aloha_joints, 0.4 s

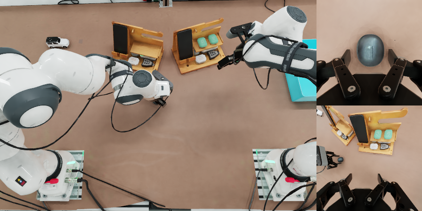R joints 3 -13 25 -145 31 142 -19, 416 -258 217, 8 32 -95, 41 -87 -26, 88. L joints -38 27 -12 -130 27 165 -33, 331 62 19, 12 -12 -99, -68 -73 0, 72. Camera -48 26 1045, 32 2 -95, -1 -100 -3
[-0.671, 0.474, -0.217, -2.271, 0.477, 2.883, -0.581, 0.82, 0.046, -0.222, 0.442, -2.527, 0.538, 2.479, -0.340, 1.00]

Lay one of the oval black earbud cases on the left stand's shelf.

[-0.670, 0.485, -0.218, -2.259, 0.480, 2.883, -0.567, 0.82, 0.046, -0.222, 0.442, -2.527, 0.538, 2.479, -0.340, 1.00]
